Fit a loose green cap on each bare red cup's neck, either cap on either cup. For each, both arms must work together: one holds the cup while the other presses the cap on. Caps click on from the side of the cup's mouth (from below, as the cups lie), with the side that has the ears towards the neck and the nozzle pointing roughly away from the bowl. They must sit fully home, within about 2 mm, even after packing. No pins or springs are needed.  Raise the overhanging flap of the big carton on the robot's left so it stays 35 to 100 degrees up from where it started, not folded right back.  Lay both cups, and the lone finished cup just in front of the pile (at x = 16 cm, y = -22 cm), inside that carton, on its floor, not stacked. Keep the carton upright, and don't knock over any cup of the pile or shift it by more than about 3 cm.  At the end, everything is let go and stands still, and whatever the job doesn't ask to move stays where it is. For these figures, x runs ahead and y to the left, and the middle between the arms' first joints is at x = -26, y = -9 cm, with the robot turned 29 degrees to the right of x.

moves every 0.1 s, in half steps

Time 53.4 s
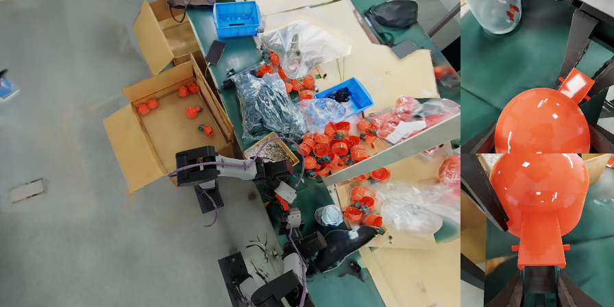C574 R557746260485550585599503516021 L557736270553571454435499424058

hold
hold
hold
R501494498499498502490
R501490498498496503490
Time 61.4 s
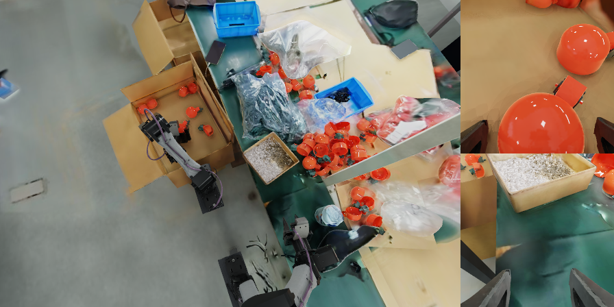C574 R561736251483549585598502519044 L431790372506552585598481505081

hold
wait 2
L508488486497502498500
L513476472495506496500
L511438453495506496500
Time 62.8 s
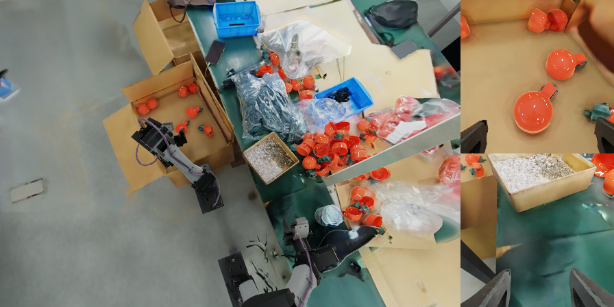C574 R561736251483549585598502519044 L430767359504552585598481507081

L506492495
L504490495
L502488497
L501488498
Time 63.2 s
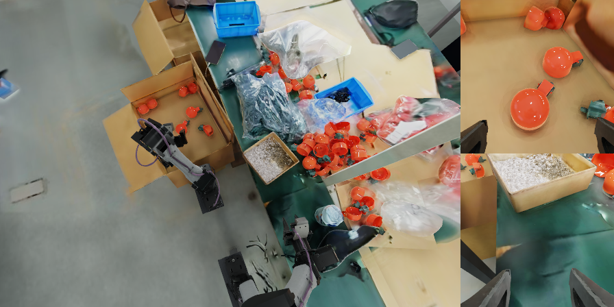C574 R561736251483549585598502519044 L431767359506552585598480505081

L500490500
L500494500
hold
hold
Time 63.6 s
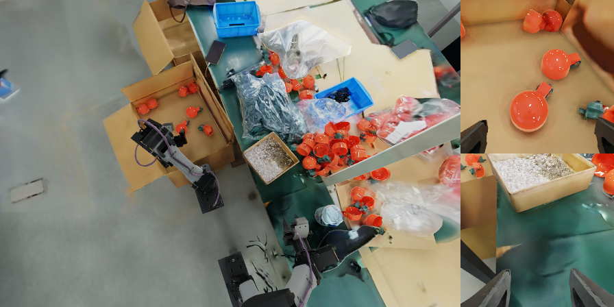C574 R561736251483549585598502519044 L431766358507552585598480504081

hold
hold
hold
hold
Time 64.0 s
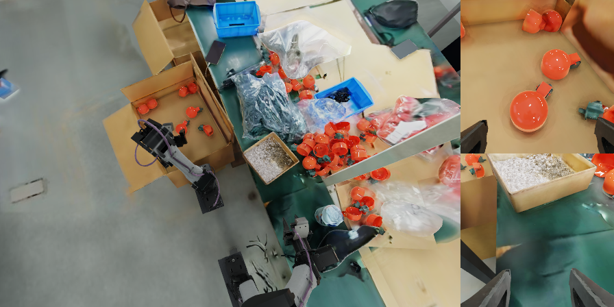C574 R561736251483549585598502519044 L431766359507551585598480504081

hold
hold
hold
hold
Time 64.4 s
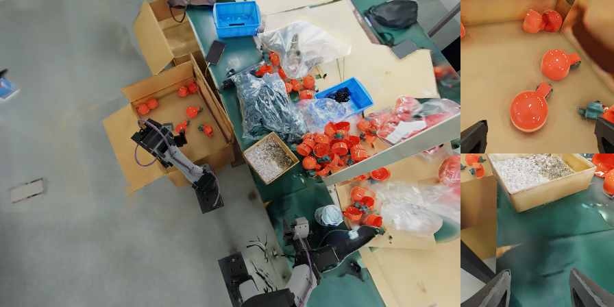C574 R561736251483549585598502519044 L431766359507551585598480504081

hold
hold
hold
hold
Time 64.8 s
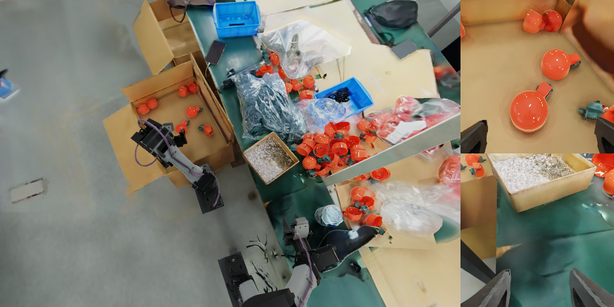C574 R561736251483549585598502519044 L431766359507551585598480504081

done
